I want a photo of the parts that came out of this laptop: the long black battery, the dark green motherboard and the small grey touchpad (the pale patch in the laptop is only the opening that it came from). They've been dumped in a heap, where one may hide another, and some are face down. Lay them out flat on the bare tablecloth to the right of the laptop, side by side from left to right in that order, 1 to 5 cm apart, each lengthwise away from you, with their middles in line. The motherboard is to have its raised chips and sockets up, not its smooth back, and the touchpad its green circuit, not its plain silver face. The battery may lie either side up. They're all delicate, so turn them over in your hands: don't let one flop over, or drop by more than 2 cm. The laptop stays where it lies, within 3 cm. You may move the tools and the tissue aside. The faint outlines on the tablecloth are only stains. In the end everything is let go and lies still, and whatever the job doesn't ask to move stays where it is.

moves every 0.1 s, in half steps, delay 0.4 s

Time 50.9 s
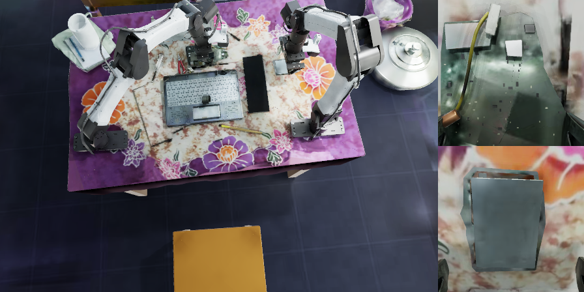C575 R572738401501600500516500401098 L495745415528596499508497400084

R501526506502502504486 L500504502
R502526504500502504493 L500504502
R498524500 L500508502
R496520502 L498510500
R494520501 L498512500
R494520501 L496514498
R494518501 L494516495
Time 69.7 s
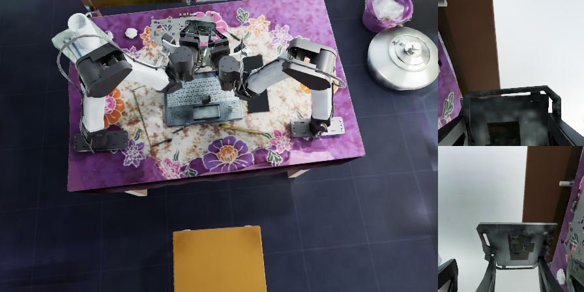C575 R498700405472500596502600500083 L482702416513500599501400500059

hold
hold
hold
hold
hold
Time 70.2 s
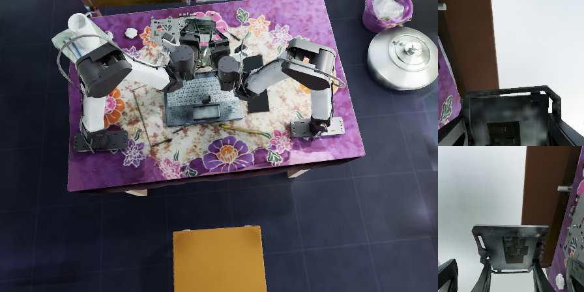C575 R499701406475500597502600500083 L482701417511500599501400500059

R495502516498498502500
R489502529498496504500
R489500529498496504500
R491502533497496506500
R491502533497496506500
R489502533497496506500
R491502529497494506500
R492502525497494506500
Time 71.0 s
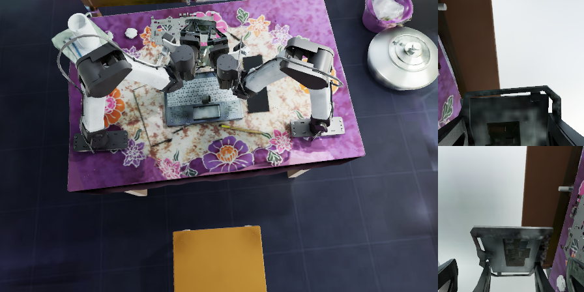C575 R498701408475500597502600500083 L482701417511500599501400500059

R492502525497494506500
R492502525498496504500
R492502525
R496502520
R499502514
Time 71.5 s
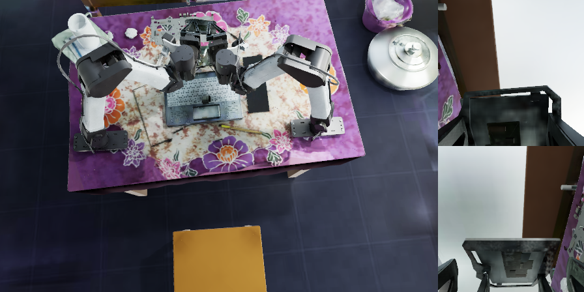C575 R496701412474500596500600500083 L482701417511500599501400500059

R499502512
R501502510
R501502510
R501502508
R499500506
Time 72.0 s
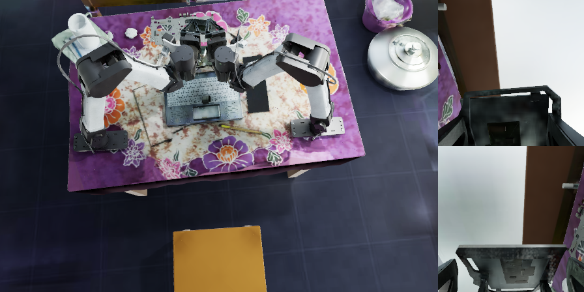C575 R495701414473500596499600500083 L482701417511500599501400500059

hold
hold
hold
hold
R500500500500500500469
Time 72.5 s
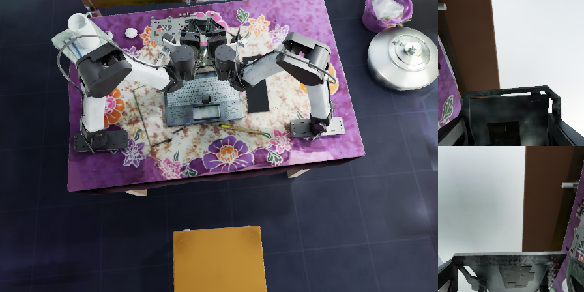C575 R495701416472501596498600499083 L482701417511500599501400500059

R500500500500500500469
R500500500500500500486
R500500500502500502491
R500500500502500500491
R500500500500500500491
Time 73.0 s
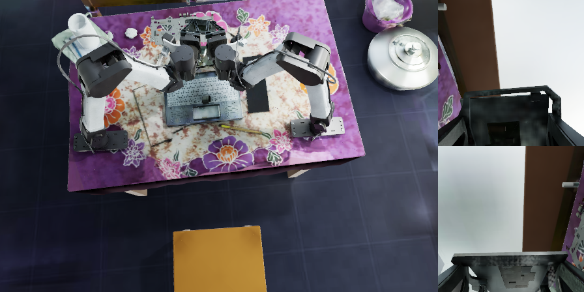C575 R495701416472501596498600499065 L482701417511500599501400500059

hold
hold
hold
hold
L500500500500500498526
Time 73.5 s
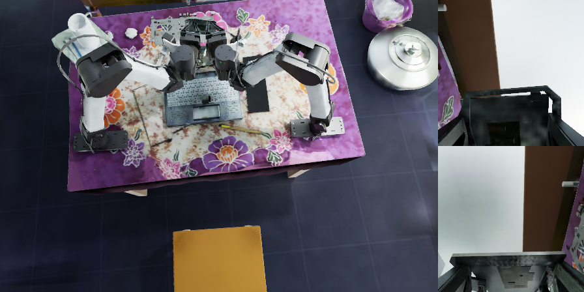C575 R495702416472501596497600499063 L482701417511500599502400500059

L500500500500500498526
L500500500500500498515
hold
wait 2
R508498503 L499500492
R516498505500498500490 L498500482
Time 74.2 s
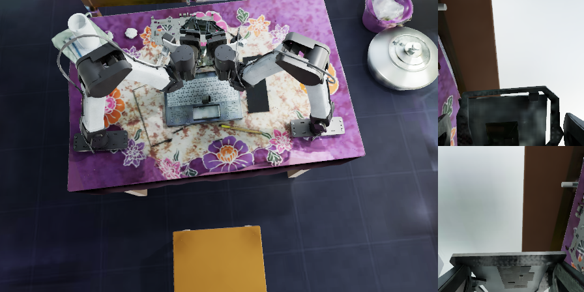C575 R495702416472501596498600498063 L482701417511500599501400500084

R528502507496494496490 L496500480
R538506501493490493490 L488502481
R551502495487484491490 L480504482
R555490489485480493490 L474504482
R560490483481474492490 L472498481
R562496480479470490490 L470492481
R564504476475466488490 L468484481
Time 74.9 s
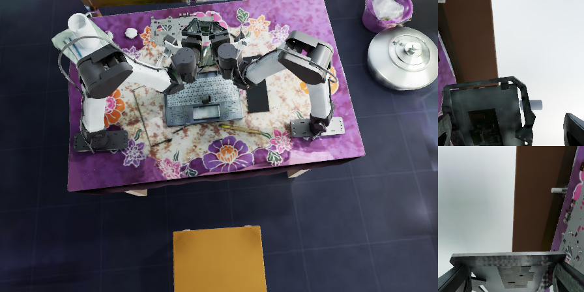C575 R499706418470507595506600495063 L484701414513500599500400500084

R563508472473462488490 L466478479
R561508469473460488490 L464476479
R557510467475460486490 L462480478
R555514465475458484490 L460482480
R554516463476458482490 L460482480
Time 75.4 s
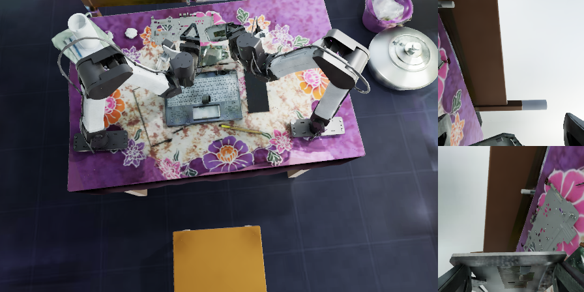C575 R514708416460528587522595480063 L481704412513501599503400501084

R556516463476456482490 L457482482
R554514463476456482490 L455480482
R549506466477454484490 L453482486
R545492472481454486490 L451482488
R542480480487454489490 L451484490
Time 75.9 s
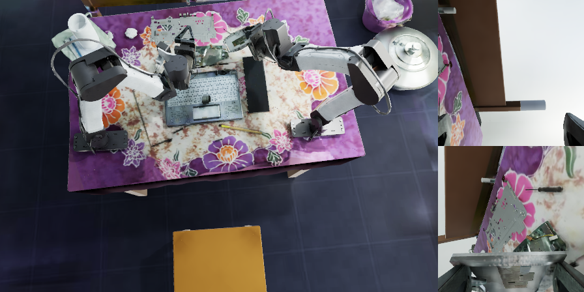C575 R530713413451553569542584465063 L477703409513501599502400501084

R542480482489454489490 L449484491
R544484484489452487490 L448484493
R547492486487452485490 L446486495
R549502488485454485490 L446486497
R553508489486454483490 L446488497
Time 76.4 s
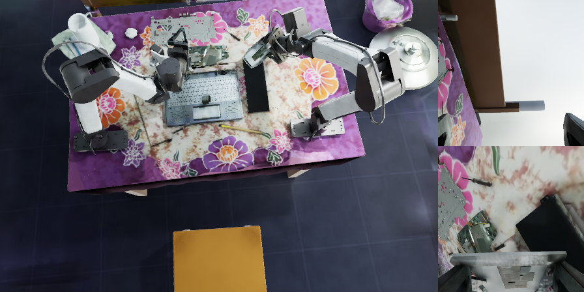C575 R547721407452577541564563456063 L472702406513501599502400501084

R555508491487454483490 L448486497
R559510495487454483490 L448488497
R561514495486456481490 L450488496
R565518496486456479490 L450490496
R571520494486458477490 L450490496
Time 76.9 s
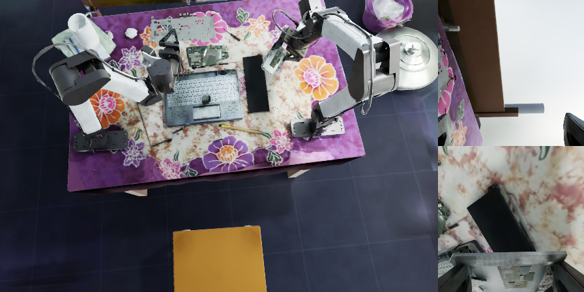C575 R561722401457589513581544462063 L464701404512501599502400501084

R577522493484458474490 L450490496
R581522491482458472490 L450490496
R583524491481458470490 L452490496
R579528491481462470490 L452492494
R577534491482464472490 L452494494
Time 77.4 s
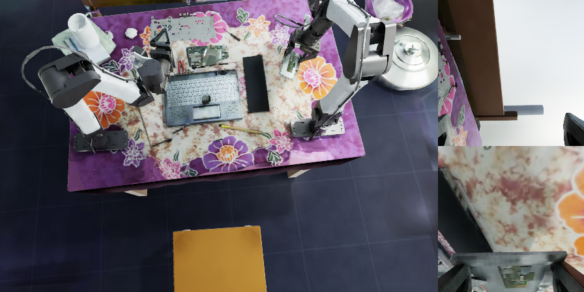C575 R575725398469594487593528477063 L457700403511501599502400501084

R569540488482468474490 L450494494
R563542488482472476490 L450492494
R545528492487480483490 L462494495
R531532495493486487490 L466498495
R520534498497490492490 L466502495
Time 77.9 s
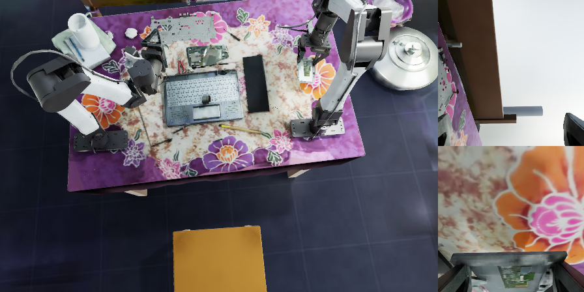C575 R589731396488594468599511495063 L451699403511501599501400501084

R515540493497494494490 L465502493
R512538483492496495490 L468500493
R510534479490498495490 L470502495
R508532479490498495490 L470502495
R508530479492498495490 L472504495
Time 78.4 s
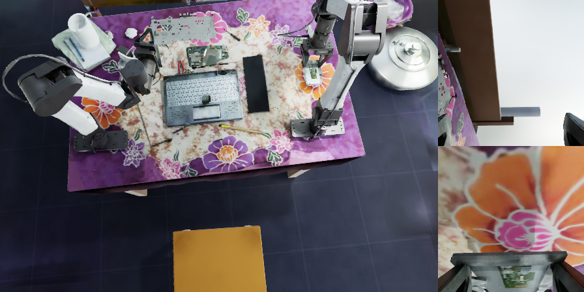C575 R595736397499593464600503505063 L446698402512500599500400500084

R506530478492500495490 L472506493
R506528480492500497490 L472506493
R506530480492500497490 L470504495
R506524478492500497490 L474504496
R506518476492500497490 L478504496
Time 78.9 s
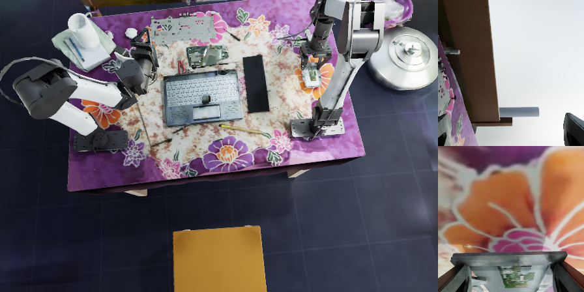C575 R596742397500593464600502507063 L443697402512500599500400500084

R504512478492500497490 L480506496
R504512480492500495490 L480506496
R504512480492500495490 L480506494
R504512480492500495490 L482506494
R503510484494500497490 L486504497
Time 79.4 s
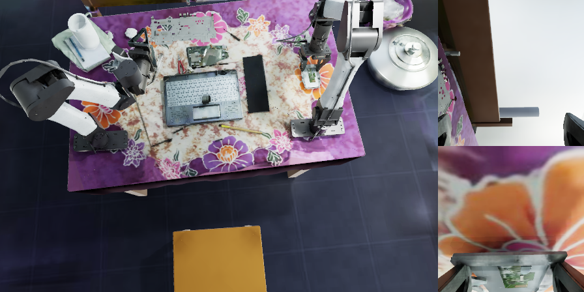C575 R596744397500593464600502507063 L442697402512500599499400500084

R503506492 L492502499
R500502496 L496502500
hold
hold
hold
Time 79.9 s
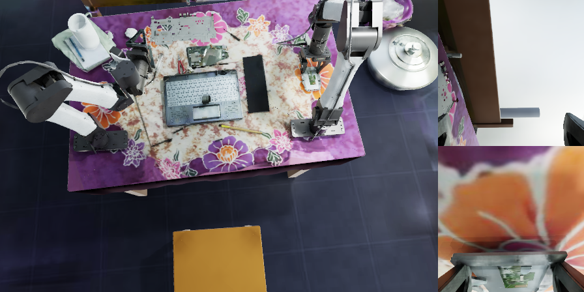C575 R596746395501592461600502507063 L440698401512500599500400500084

hold
R500500500500500500536
R500500500500500500536
R500500500500500500520
hold
hold
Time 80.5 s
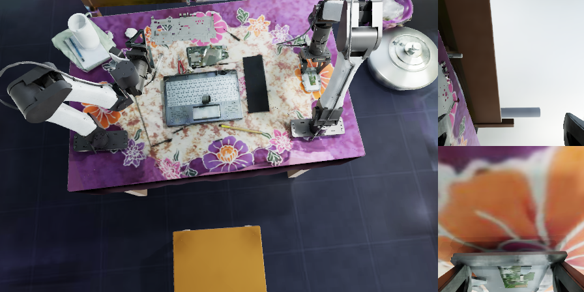C575 R597746394502592461600501507070 L440698401512500599500400500084

hold
R500482500
R498466502
R490454505504496500500
R482448520512492503500
R467444531518486506500
R451444536521480510500
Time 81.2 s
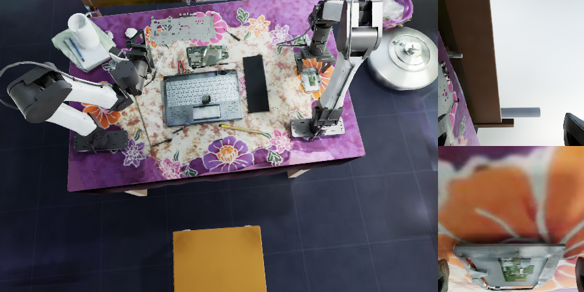C575 R597745393502591459600501507097 L440698401512500599500400500084

R435454534521472514500
R423460533521468516500
R411466532520462520500
R405470534522460522500
R402470535524460524500
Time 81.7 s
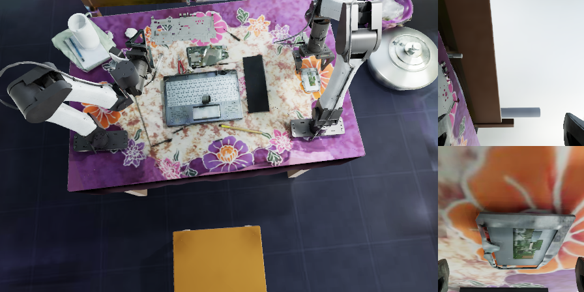C575 R594740393504591458599501512097 L440698401512500599500400500084

R400470537524460526500
R400470537522460526500
R398470535522458526500
R397474531520458526500
R397478529518456526500
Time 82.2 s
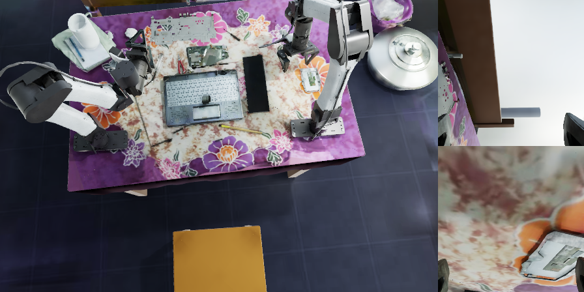C575 R578738396506594467593507537097 L440698401512500599500400500084

R397480527516456524500
R397484525514456523500
R398488523512456523500
R398486523512456523500
R398486523512456523500
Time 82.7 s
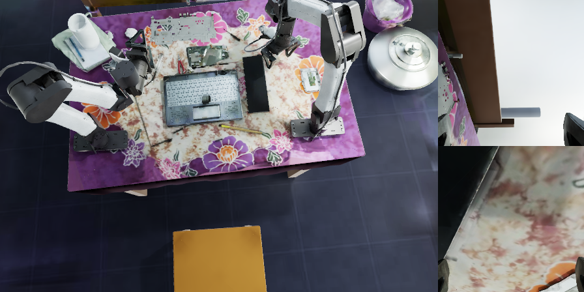C575 R560736402502598480578511561097 L440698401512500599500400500084

R396484521512454523500
R396484521512454521500
R394484519512454521500
R394486519514454523500
R394486519514454523500
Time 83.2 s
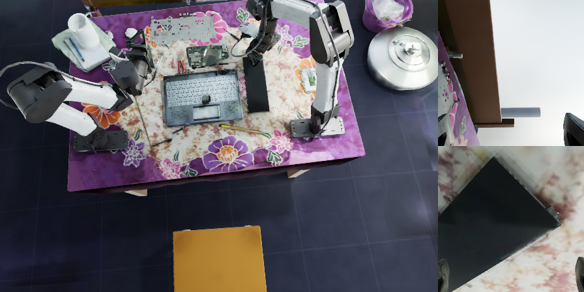C575 R543735406496599487559513580097 L440698401512500599500400500084

R396484517512452523500
R394484515512452521500
R392484514512452523500
R394484513512452523500
R421484507508464519500
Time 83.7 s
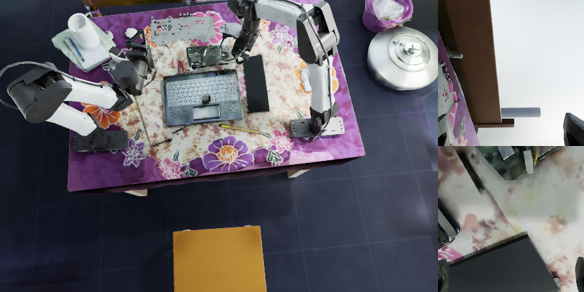C575 R525735410489599494535510593097 L440698401512500599500400500084

R429486506507468517500
R431486506507470515500
R429490504507470515500
R446492495503476512500
R456496494501482510500
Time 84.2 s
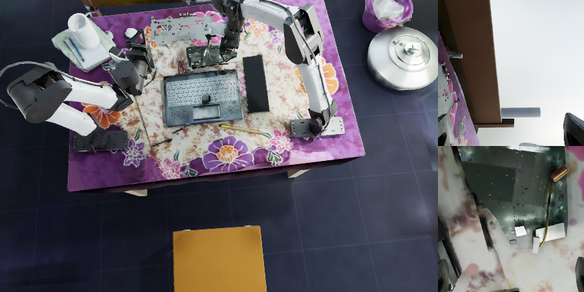C575 R510735413482598496512506599097 L440698401512500599500400500084

R460500496501486510500
R460502496501488508500
R460502496501490508500
R460500496501490508500
R460498498501490510500
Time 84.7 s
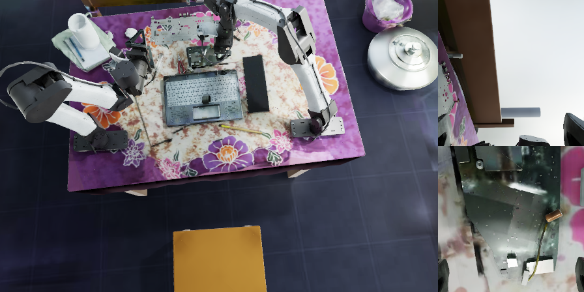C575 R502736416478597498499502600097 L440698401512500599500400500084

R462498499501490510500
R464496497501490510500
R466492495501492508500
R468488495501492508500
R472486495501492508500
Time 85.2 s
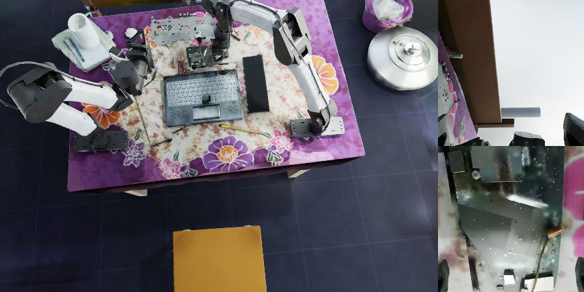C575 R500739416478597497497502600097 L440698401512500599500400500084

R474488494499492508500
R476488494499492508500
R476488494499494508500
R481492492499494506500
R487494493
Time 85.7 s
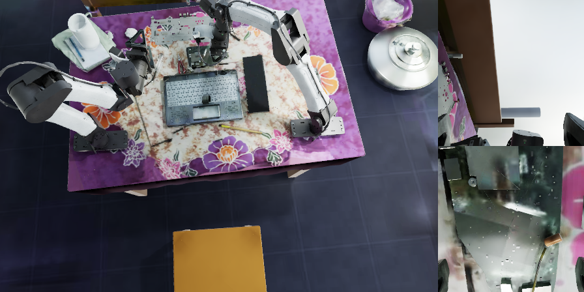C575 R498740417477597498497502600097 L440698401512500599500400500084

R494498495
hold
hold
hold
R496512502
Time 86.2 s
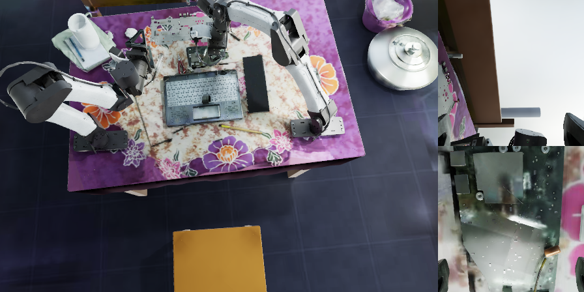C575 R495738416474597497494501600097 L440698401512500599500400500084

R494524501
R494524499
R494526497
R494524495500502500500
R496528496
R501530492
R503534488494502497500
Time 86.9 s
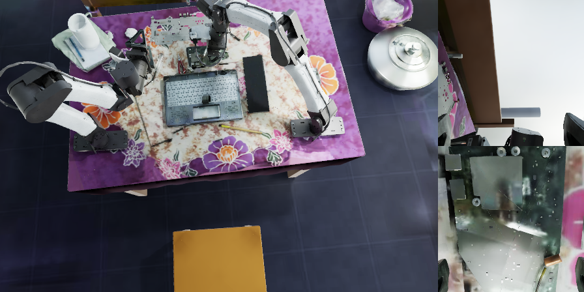C575 R494740416473596497493501600097 L440698401512500599500400500084

R503536488494502497500
R505534488494502495500
R507528489494502495500
R507522489496502496500
R507516491
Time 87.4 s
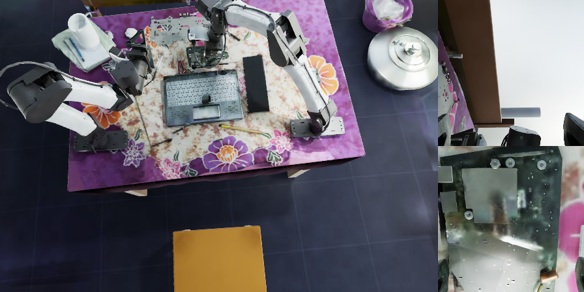C575 R492742417471596499492499600097 L440698401512500599500400500084

R507516489
R509514489
R509514491
R507508493
hold
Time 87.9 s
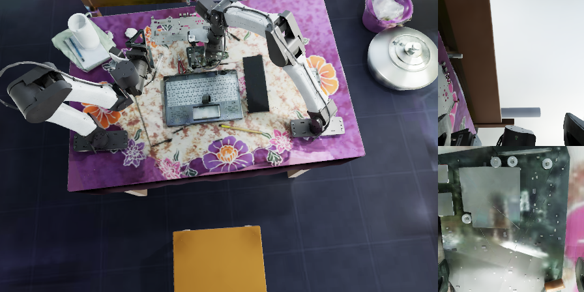C575 R491745417471596498492499600097 L440698401512500599500400500084

hold
hold
hold
R502498502500500500477
R502498502500500500477
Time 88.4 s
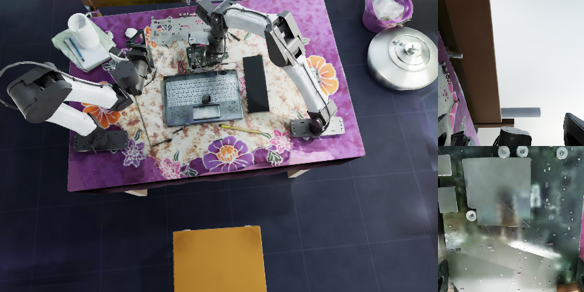C575 R492747416472596497493501600097 L440698401512500599500400500084

R502498500500500500489
R502498500500500500491
R502498500500500500491
R502498500500500500491
hold
